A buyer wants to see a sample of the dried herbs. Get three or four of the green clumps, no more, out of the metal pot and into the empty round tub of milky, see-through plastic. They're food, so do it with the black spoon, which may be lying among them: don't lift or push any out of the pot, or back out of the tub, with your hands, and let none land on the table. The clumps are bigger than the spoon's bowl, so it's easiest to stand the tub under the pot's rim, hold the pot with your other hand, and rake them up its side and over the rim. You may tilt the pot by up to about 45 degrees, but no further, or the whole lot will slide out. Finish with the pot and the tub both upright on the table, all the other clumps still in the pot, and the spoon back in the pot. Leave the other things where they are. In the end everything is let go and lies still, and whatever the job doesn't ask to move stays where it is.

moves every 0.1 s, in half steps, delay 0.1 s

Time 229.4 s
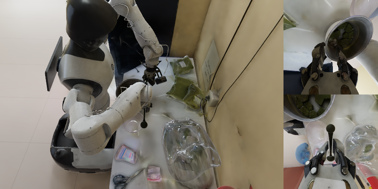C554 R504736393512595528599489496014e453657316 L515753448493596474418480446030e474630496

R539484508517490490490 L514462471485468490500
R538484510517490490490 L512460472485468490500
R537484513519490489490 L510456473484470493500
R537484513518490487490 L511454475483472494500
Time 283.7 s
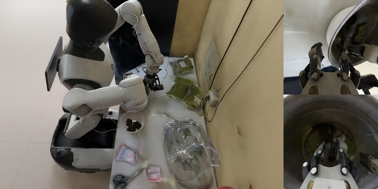C554 R483773447496592538598497518032e489661367 L512769453483597483411477460050e484640495

R507430475 L515416505499498498500
R505422476 L519414512499496498500
R503410477 L531410522499492498500
R502400478 L541408527499488498500
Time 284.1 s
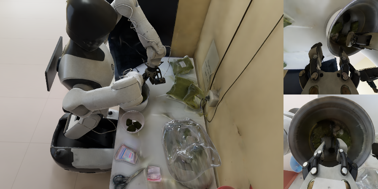C554 R483758442495592538598498518032e482652359 L515752455483597483413477457050e477633500

R503394480 L546408532499488498500
R503394482 L544408533499490498500
R504436491 L529446518500494496500
R504478500 L512482505
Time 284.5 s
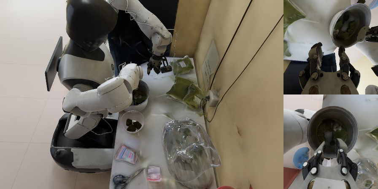C554 R484740439496592539598497517032e474644350 L523736461486597481416478451050e472629504

hold
hold
hold
hold
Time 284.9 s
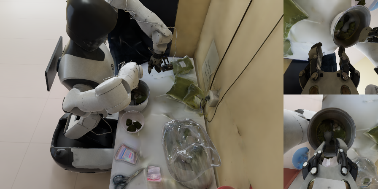C554 R483740438496592538598497517032e472643349 L522736461486597481415478451050e471629504

hold
hold
hold
hold
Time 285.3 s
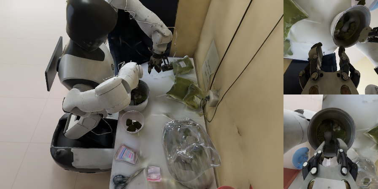C554 R483740438496592538598497517032e472643349 L522736461486597481415478451050e471629504

hold
hold
hold
hold
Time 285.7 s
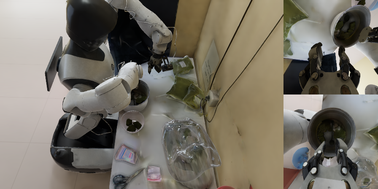C554 R483740438496592538598497517032e472643349 L522736461486597481415478451050e471629504

hold
hold
hold
hold
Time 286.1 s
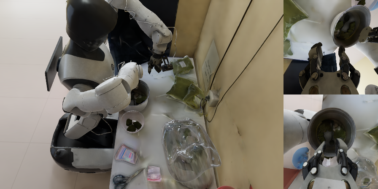C554 R483740438496592538598497517032e472643349 L522736461486597481415478451050e471629504

done
